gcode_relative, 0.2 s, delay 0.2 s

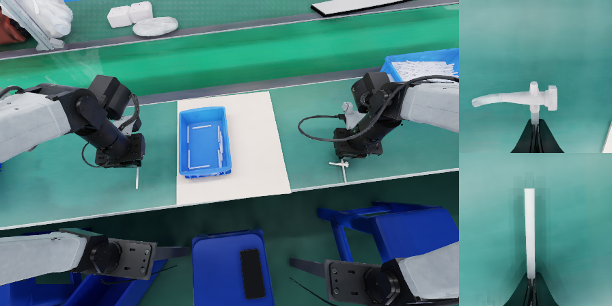R 309 -274 13, 0 0 -100, -1 -100 0, 3. L 227 281 61, -1 -1 -100, 21 -98 0, 3. Camera 49 -4 556, 41 8 -91, 9 -100 -5

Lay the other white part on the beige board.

T1 G91 G1 X0.0 Y0.0 Z0.0 A0.0 B0.0 C0.0 S0.0
T2 G91 G1 X4.1 Y-14.3 Z24.5 A0.1 B0.2 C-0.3 S0.0
